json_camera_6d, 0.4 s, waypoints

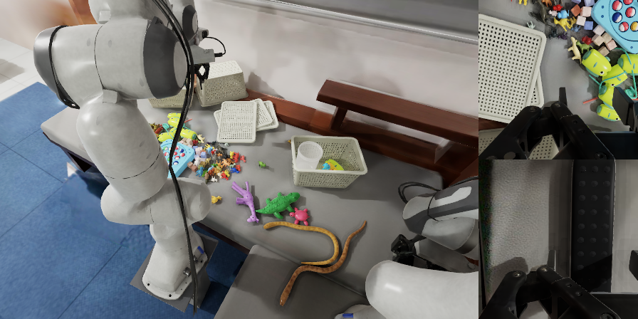R 537 341 793, -13 78 61, -86 -39 32, 76. L -176 -281 966, 1 64 77, -98 16 -13, 51. Camera 859, 0 -63 -77
{"right": {"position": [0.537, 0.341, 0.793], "rotation": [-0.491, 0.482, -0.726, -0.862, -0.391, 0.323], "gripper": 0.076}, "left": {"position": [-0.176, -0.281, 0.966], "rotation": [0.208, 0.752, -0.625, -0.978, 0.165, -0.128], "gripper": 0.051}}

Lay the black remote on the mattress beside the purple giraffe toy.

{"right": {"position": [0.535, 0.352, 0.801], "rotation": [-0.491, 0.496, -0.717, -0.863, -0.391, 0.320], "gripper": 0.072}, "left": {"position": [-0.176, -0.281, 0.966], "rotation": [0.209, 0.752, -0.625, -0.978, 0.165, -0.128], "gripper": 0.051}}
